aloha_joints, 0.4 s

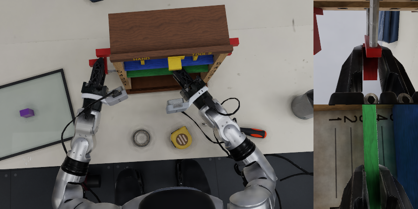R joints -27 -29 26 -13 -55 1 9, 354 -36 136, 82 57 0, 0 -1 100, 13. L joints -20 40 -12 -14 53 10 -9, 382 154 136, 97 -24 0, 0 0 -100, 16. Camera 138 26 831, 17 -1 -99, -8 -100 0
[-0.345, 0.706, -0.206, -0.236, 0.922, 0.174, -0.159, 0.19, -0.475, -0.509, 0.458, -0.229, -0.963, 0.019, 0.165, 0.15]

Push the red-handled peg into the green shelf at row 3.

[-0.375, 0.659, -0.259, -0.254, 0.978, 0.216, -0.185, 0.00, -0.475, -0.506, 0.458, -0.226, -0.963, 0.020, 0.163, 0.00]
